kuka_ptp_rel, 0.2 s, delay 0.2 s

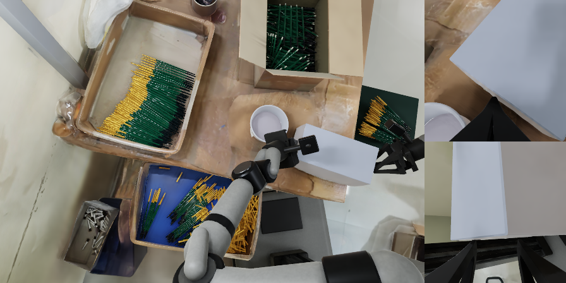R joints -9 70 -40 -113 51 40 -57, 242 -135 60, -26 85 -47, 48 -31 -82, 40. L joints -22 67 -62 -112 11 -5 -20, 344 90 62, 25 -73 -64, -97 -16 -19, 0. Camera 242 398 940, 15 -8 -98, -14 -99 6

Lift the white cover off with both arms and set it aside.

R: PTP_REL {A1 -0.03, A2 -0.07, A3 0.04, A4 0.01, A5 -0.01, A6 0.10, A7 0.02}
R: GRIP(40.3)
L: PTP_REL {A1 0.14, A2 0.09, A3 0.20, A4 -0.32, A5 -0.02, A6 0.24, A7 -0.05}
